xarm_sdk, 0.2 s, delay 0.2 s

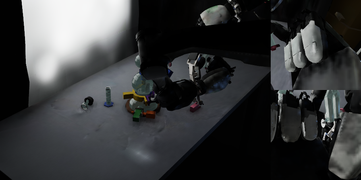R 287 -128 225, -29 25 -92, -73 -68 5, 27, tips 43 100 68, 46 47 73, 27 74 5, 40 74 -9, 51 73 -27. L 259 -28 222, 58 -76 -28, -79 -61 2, 15, tips 36 -93 67, 35 -51 69, 12 -75 5, 24 -76 -10, 38 -77 -26. Camera -248 942 737, 56 -66 -51, -76 -65 0
right.set_servo_cartesian([287.4, -127.6, 225.1, 177.2, 22.3, -47.8])
right.set_gripper_position(240)
right.move_thumb(43.2, 100.2, 68.4)
right.move_index(45.6, 46.8, 73.5)
right.move_middle(26.9, 74.4, 4.5)
right.move_ring(40.3, 74.3, -8.8)
right.move_little(51.3, 72.9, -27.1)
left.set_servo_cartesian([259.2, -28.1, 221.6, 176.5, -73.6, -48.8])
left.set_gripper_position(136)
left.move_thumb(36.2, -93.2, 66.9)
left.move_index(34.7, -50.9, 68.7)
left.move_middle(12.3, -74.6, 4.9)
left.move_ring(24.2, -76.4, -9.7)
left.move_little(38.0, -77.5, -25.8)

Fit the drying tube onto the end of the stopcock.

right.set_servo_cartesian([287.1, -116.7, 236.3, 176.4, 25.4, -49.6])
right.set_gripper_position(293)
right.move_thumb(43.2, 99.8, 68.4)
right.move_index(45.6, 47.2, 73.3)
right.move_ring(40.3, 74.3, -8.9)
left.set_servo_cartesian([259.1, -28.1, 221.9, 176.4, -73.7, -48.7])
left.set_gripper_position(0)
left.move_thumb(36.2, -93.2, 67.0)
left.move_little(37.9, -77.4, -25.9)
